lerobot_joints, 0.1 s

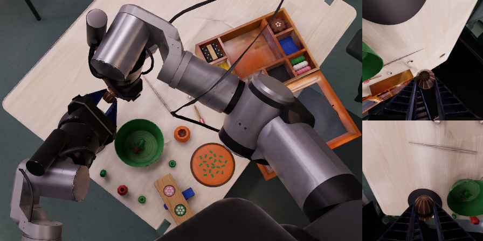R joints -67 -19 27 -59 -43 90 19, 509 -74 128, 16 8 -98, -96 -24 -18, 34. L joints -37 20 -29 -88 42 49 -35, 501 -50 125, 52 -58 -63, 84 18 52, 34. Camera 136 -16 1105, 23 -14 -96, -54 -84 0
{"right_j1.pos": -67.3, "right_j2.pos": -19.1, "right_j3.pos": 26.5, "right_j4.pos": -59.2, "right_j5.pos": -43.3, "right_j6.pos": 90.2, "right_j7.pos": 18.9, "right_grip.pos": 33, "left_j1.pos": -37.1, "left_j2.pos": 19.7, "left_j3.pos": -28.7, "left_j4.pos": -87.5, "left_j5.pos": 42.0, "left_j6.pos": 48.7, "left_j7.pos": -34.8, "left_grip.pos": 33}

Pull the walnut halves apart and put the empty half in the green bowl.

{"right_j1.pos": -67.3, "right_j2.pos": -19.1, "right_j3.pos": 26.5, "right_j4.pos": -59.2, "right_j5.pos": -43.3, "right_j6.pos": 90.2, "right_j7.pos": 18.9, "right_grip.pos": 0, "left_j1.pos": -36.0, "left_j2.pos": 21.3, "left_j3.pos": -28.2, "left_j4.pos": -89.2, "left_j5.pos": 43.1, "left_j6.pos": 48.9, "left_j7.pos": -34.2, "left_grip.pos": 0}
